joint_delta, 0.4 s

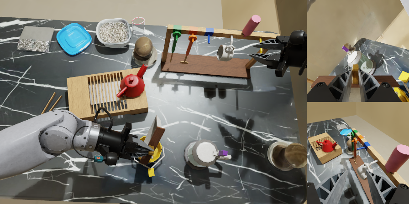R joints 13 -19 -26 -72 68 6 60, 509 -301 292, 40 71 -57, 87 -50 0, 32. L joints 48 -24 -11 -116 -2 -34 -24, 232 -12 179, -14 -94 -30, -65 32 -69, 10. Camera 164 3 854, 30 -3 -95, 3 -100 4

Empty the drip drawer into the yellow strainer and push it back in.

R500500500500500500500501 L426491499489512550346490
